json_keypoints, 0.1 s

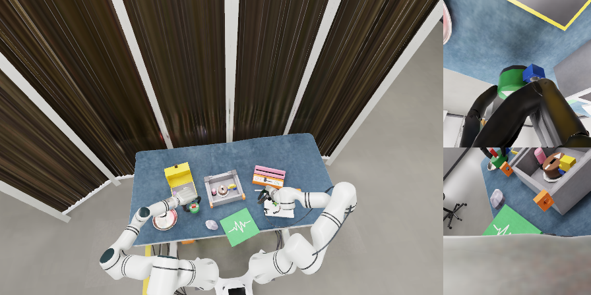R 322 -173 118, -8 84 -54, 76 -30 -58, 32, tips -18 96 111, -35 122 135, -30 86 77, -42 85 60, -61 80 54. L 345 174 80, -40 -30 -87, 61 -79 -1, 53, tips 13 87 122, 34 131 144, 31 83 84, 45 84 68, 61 80 58. Camera -95 34 1296, 55 -3 -83, -10 -99 -3
{"right": {"points": [331.2, -273.9, 182.5, 302.1, -165.4, 132.8, 341.4, -181.1, 102.7], "thumb": [-18.2, 95.8, 110.6], "index": [-35.2, 122.4, 134.9], "middle": [-30.1, 86.3, 77.4], "ring": [-42.0, 85.5, 59.8], "little": [-61.0, 80.4, 53.8]}, "left": {"points": [392.8, 210.1, 183.6, 367.1, 145.0, 79.5, 322.5, 203.1, 80.0], "thumb": [12.7, 87.1, 121.5], "index": [33.7, 131.1, 143.6], "middle": [30.7, 82.9, 83.5], "ring": [44.6, 83.9, 67.6], "little": [60.8, 80.5, 57.5]}}

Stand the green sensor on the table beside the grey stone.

{"right": {"points": [352.8, -265.9, 191.6, 317.2, -166.2, 129.4, 360.2, -180.2, 104.0], "thumb": [-17.9, 96.2, 109.9], "index": [-35.2, 122.3, 134.9]}, "left": {"points": [389.8, 195.9, 174.1, 349.5, 141.2, 70.9, 321.8, 192.4, 71.1], "thumb": [12.8, 86.7, 122.0], "index": [33.7, 131.5, 143.7]}}
